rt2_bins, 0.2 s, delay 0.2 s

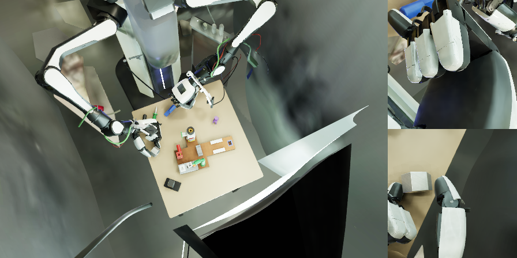R 401 -174 23, 53 -22 -82, 45 -74 49, 46, tips 42 109 67, 46 38 74, 22 75 5, 35 74 -9, 46 75 -28. L 246 40 26, -40 -8 -91, 18 -98 1, 35, tips 38 -104 73, 39 -43 75, 22 -73 14, 36 -74 -2, 51 -73 -16. Camera 766 -135 1452, -26 10 -96, 37 93 0

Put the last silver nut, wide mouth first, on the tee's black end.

0 128 129 129 128 128 130 113 128 128 128 128 128 128 128 128 128 128 128 128 128 128 128 128 128 128 128 128 128 144 128 128 128 128 128 128 128 128 128 128 128 128 128 128 128
